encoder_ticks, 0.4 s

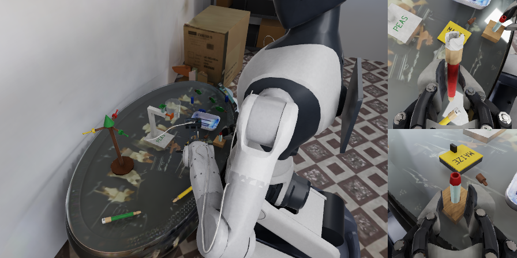R joints -60 -28 -29 -92 -34 21 -56, 232 -168 54, 69 69 -21, 70 -71 -1, 30. L joints 95 -43 -45 -123 63 -8 -27, 288 45 172, 41 -70 -58, -86 -50 0, 16. Camera -47 700 958, 34 -64 -69, -89 -47 0
1368,1732,1715,1000,1664,2283,1407,30,3126,1561,1541,653,2761,1962,1742,16

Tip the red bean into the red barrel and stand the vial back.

1375,1714,1722,1007,1670,2283,1422,30,3126,1561,1541,653,2761,1962,1742,0
